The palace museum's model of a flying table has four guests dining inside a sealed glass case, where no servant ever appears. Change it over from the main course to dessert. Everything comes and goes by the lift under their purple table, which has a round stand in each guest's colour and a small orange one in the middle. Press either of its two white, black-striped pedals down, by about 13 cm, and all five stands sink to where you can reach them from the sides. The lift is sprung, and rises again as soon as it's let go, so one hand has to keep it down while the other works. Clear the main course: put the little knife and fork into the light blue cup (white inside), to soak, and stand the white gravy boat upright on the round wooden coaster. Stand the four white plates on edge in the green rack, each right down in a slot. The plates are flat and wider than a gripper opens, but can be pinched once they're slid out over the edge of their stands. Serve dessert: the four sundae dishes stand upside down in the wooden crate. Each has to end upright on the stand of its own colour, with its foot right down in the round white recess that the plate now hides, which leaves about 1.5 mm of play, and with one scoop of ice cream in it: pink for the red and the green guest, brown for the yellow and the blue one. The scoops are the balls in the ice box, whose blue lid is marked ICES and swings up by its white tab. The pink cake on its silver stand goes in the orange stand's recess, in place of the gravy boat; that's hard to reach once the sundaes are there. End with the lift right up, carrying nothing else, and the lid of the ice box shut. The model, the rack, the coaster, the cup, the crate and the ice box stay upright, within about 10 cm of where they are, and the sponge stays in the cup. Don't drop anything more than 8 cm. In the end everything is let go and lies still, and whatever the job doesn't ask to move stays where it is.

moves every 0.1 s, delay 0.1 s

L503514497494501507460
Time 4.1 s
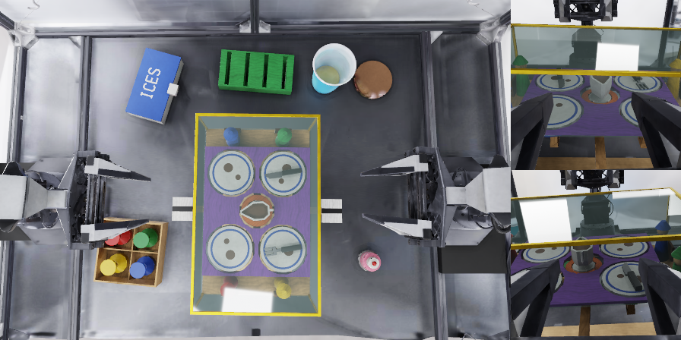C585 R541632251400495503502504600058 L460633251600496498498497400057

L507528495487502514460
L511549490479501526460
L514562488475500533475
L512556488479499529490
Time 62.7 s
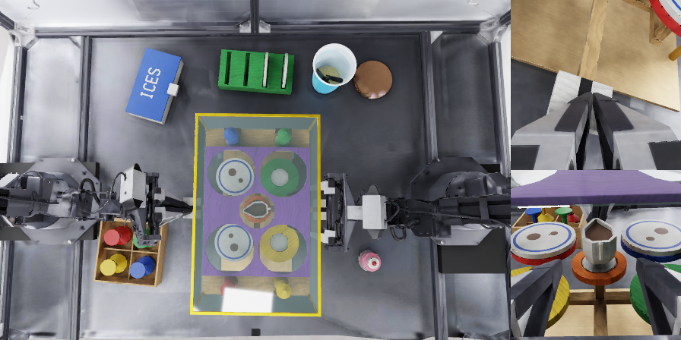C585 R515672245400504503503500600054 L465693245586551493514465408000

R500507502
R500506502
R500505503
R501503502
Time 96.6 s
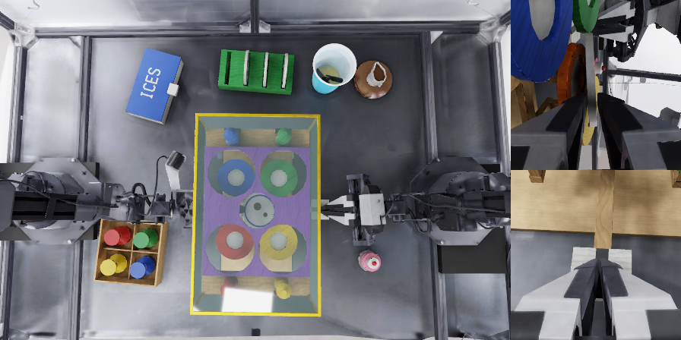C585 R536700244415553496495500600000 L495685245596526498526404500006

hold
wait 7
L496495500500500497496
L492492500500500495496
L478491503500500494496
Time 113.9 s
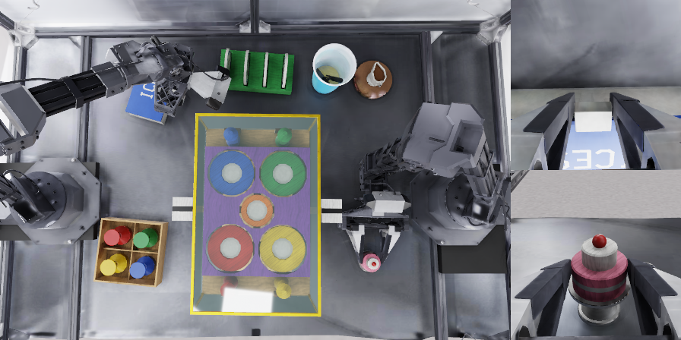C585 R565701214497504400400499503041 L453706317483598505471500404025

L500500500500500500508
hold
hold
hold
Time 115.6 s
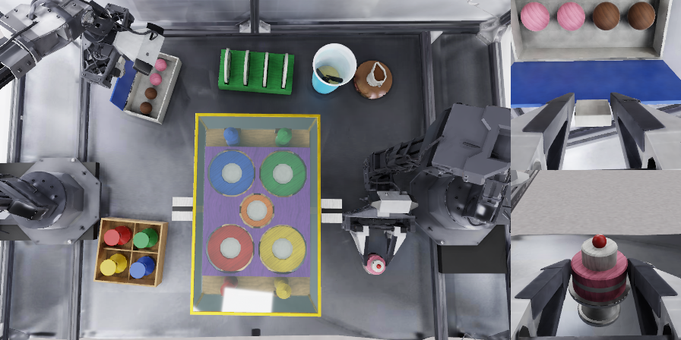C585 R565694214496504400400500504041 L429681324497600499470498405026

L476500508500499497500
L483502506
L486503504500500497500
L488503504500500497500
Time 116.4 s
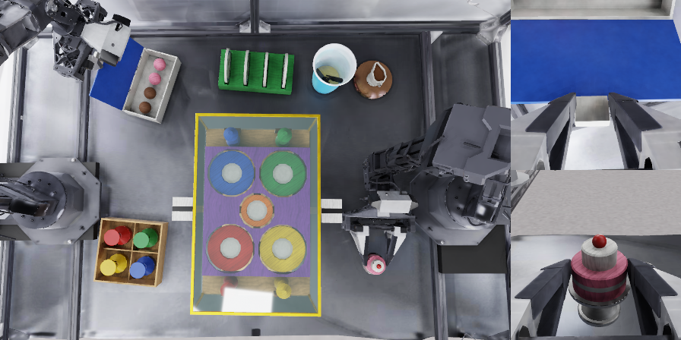C585 R565694214496504400400500504041 L417683328501600498470499405023

L498498501
L498498501
L498498501
L499498502
L499499502
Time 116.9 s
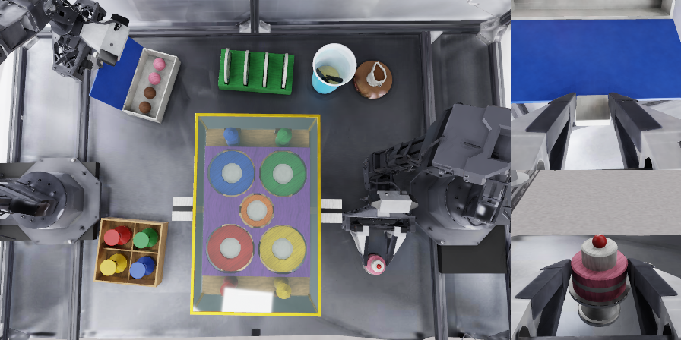C585 R565694214496504400400500504041 L417683328502600498470499405023

hold
hold
L500500500500500500521
L500499501500500500521
L500500500500500500512
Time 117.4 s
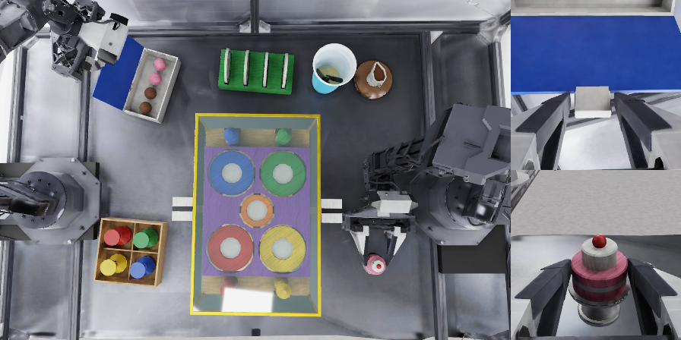C585 R565694214496504400400500504041 L417683328502600498471499404037

L502500500
L503500499
L502500500
L502500499
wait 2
L502487500
L501474500
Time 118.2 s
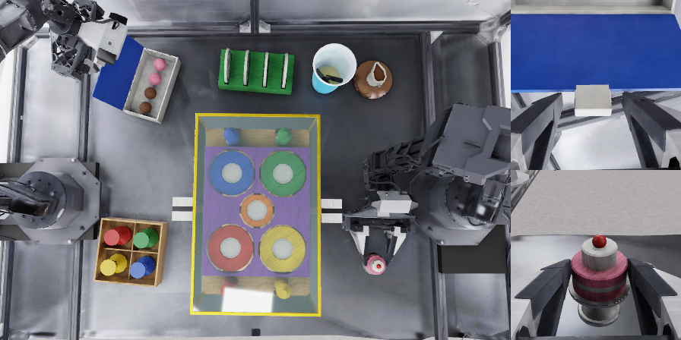C585 R565694214496504400400500504041 L417683328502600498471499404043

L511467485505494498495
L520467471509488496495
L533477454512485491495
L538487443513483487495
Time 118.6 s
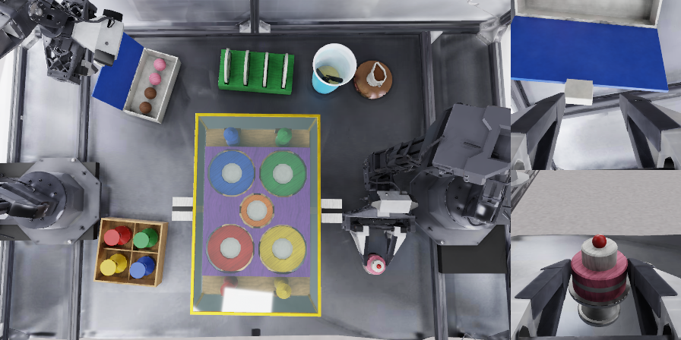C585 R565694214496504400400500504041 L421672322505600506481507402039

L541494439512483481495
L541497439511485478495
L541498439507488473495
L541498439504490469495
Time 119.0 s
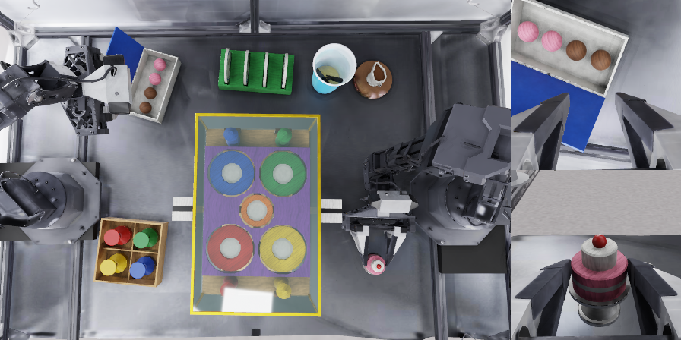C585 R565694214496504400400500504041 L435668300526594523507522403032

L541496439497492466495
L541495439493495465495
L540492439488498465495
L539489437484501465495
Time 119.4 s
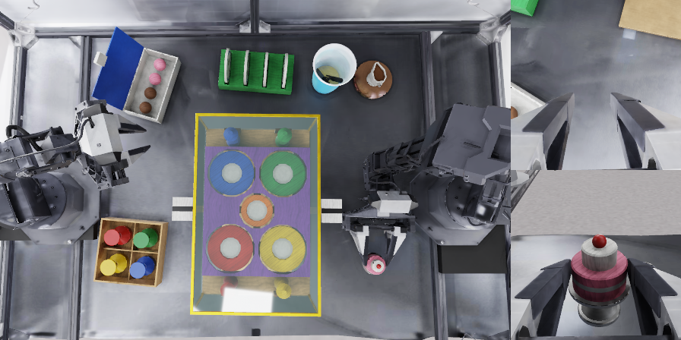C585 R565694214496504400400500504041 L450665278561576524526510404025

R497491505500510500490 L536489437480504468495
R494483509500519499490 L534488436477507471495
R480464508499531500490 L527498447480508479495
R469451504499539500490 L520509458484508486495
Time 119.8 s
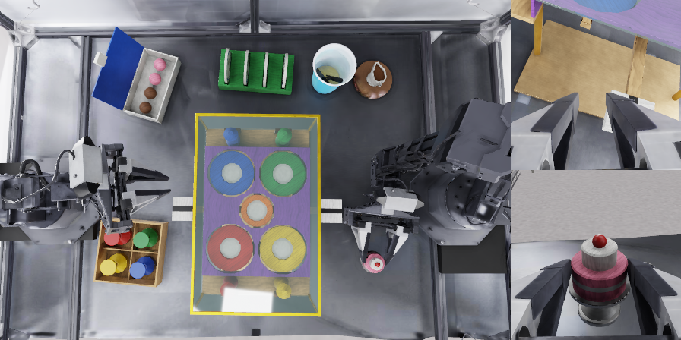C585 R563690216482504402402500518041 L462659255587549504519474405019

R465447497499539500490 L512525478491504494495
R466449493499536499490 L506535490496502499495
R470457494499535499490 L502544498499500503495
R472462499499535499490 L500548500501500505495
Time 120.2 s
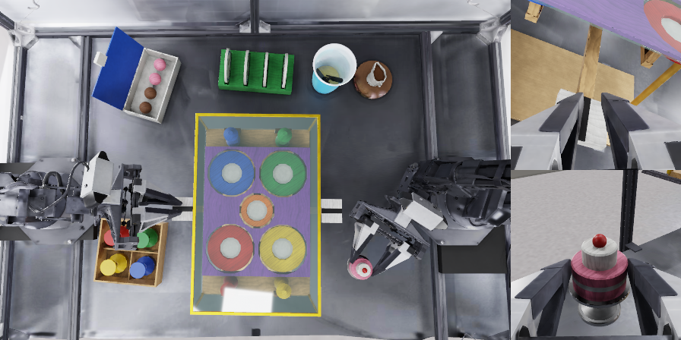C585 R550671215440504420420499560041 L465666247591540494511461409011

R476472511499535499490 L500554501501500507495
R479480520498535498490 L498563500501500510495
R477494534498536497490 L495569500501500511500
R476503544498537496490 L493571500501500512500
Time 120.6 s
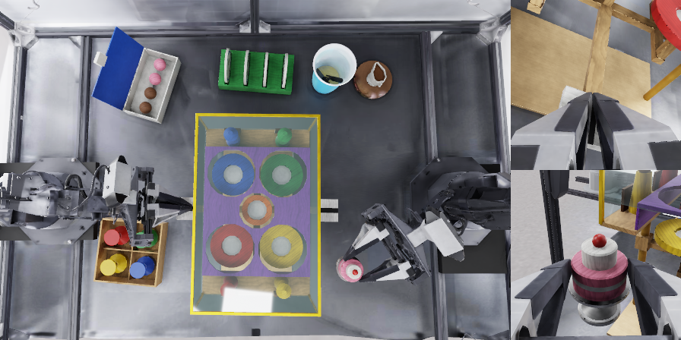C585 R542661219413502451451498587041 L468679247590542495513462409000

R472518556498537496490 L492560500501501511500
R470528564497537497490 L492549500501501510500
R462527554499528498490 L491532500501501507500
R455519540500519500490 L491521500501500505500
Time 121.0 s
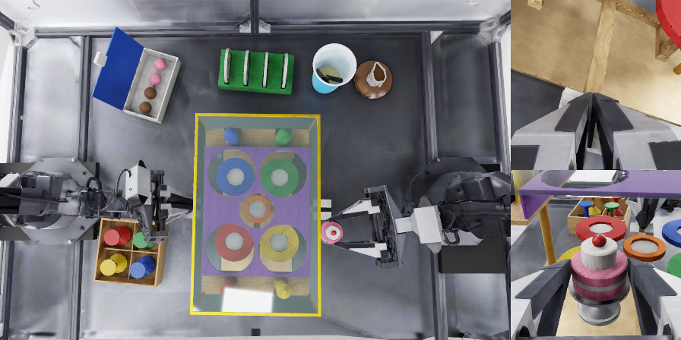C585 R534667237401505490490501600041 L468695247587549495515463408000

R448512522501510501490 L491515500501500505500
R444507509500504501490 L490513500501501505500
R443503501 L491512500500501505500
R443503500 L491512500500501504500
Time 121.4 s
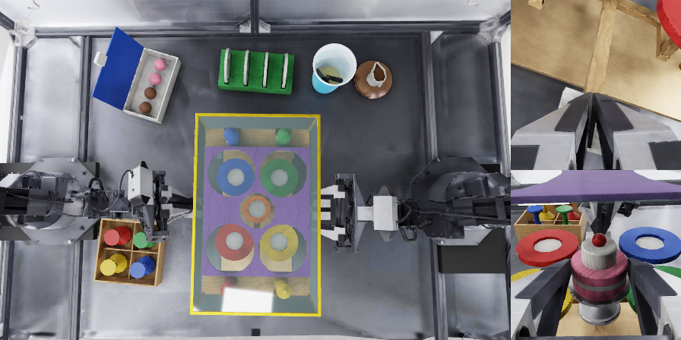C585 R517671245400505503503500600041 L468696247587549495516464408000

R454504501 L491512500500500504500
R465505501 L490512500501500505500
R475506501 L492510500500500504500
R481506501 L492510500500501504500
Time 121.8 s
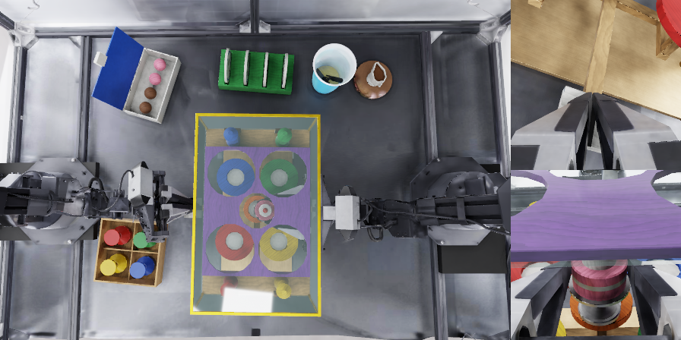C585 R503673245400505503503500600041 L468697247586550495516464408000

R488504500 L494507501
R492500500 L495506501
R494497501 L496504501
R495497501 L497503501
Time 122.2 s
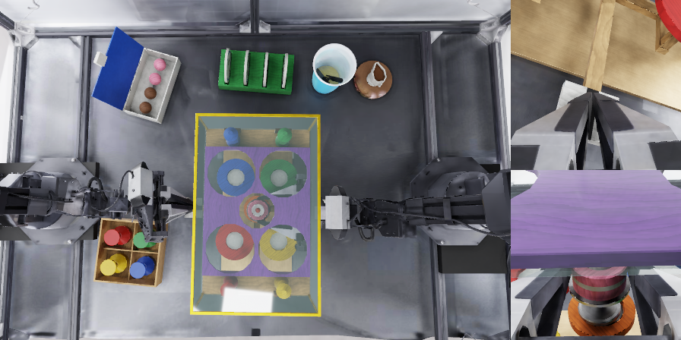C585 R500675245400506503503500600041 L467698247586551494515464408000

R495497500 L498503501
R495497500 L498503501
R497498501 L498502501
L499502501
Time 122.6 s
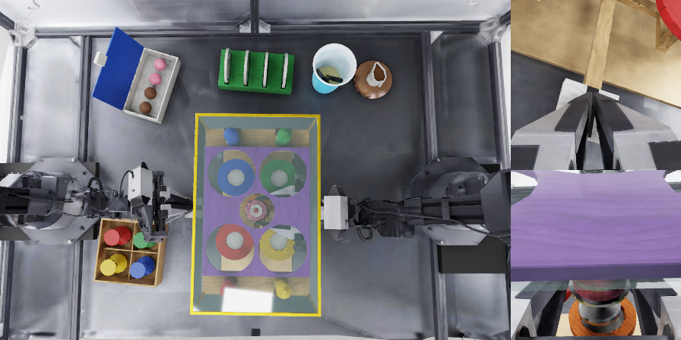C585 R500674245400505503503501600041 L466699247585552494515465408000

L499502501
L499502501
hold
hold
